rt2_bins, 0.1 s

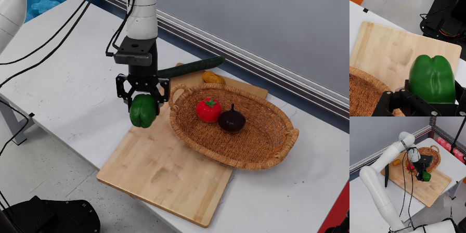R 438 -121 213, -17 -30 -94, -80 59 -5, 73. Camera 214 -774 971, 29 59 -75, 90 -44 0

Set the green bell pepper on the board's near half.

0 149 154 123 128 129 137 162
